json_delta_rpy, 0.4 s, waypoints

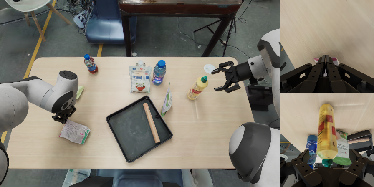R 604 -365 207, -6 71 -71, -100 -7 1, 85. L 383 400 60, -41 34 -84, 67 -52 -54, 1. Camera 223 -32 895, 38 3 -92, 8 -100 -1

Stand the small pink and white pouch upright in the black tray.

{"right": {"position": {"x": 0.1, "y": 0.0, "z": 0.2}, "grip": 0.99}, "left": {"position": {"x": 1.2, "y": 10.5, "z": -15.0}, "rotation": {"roll": -0.9, "pitch": -0.3, "yaw": 0.0}, "grip": 0.00}}
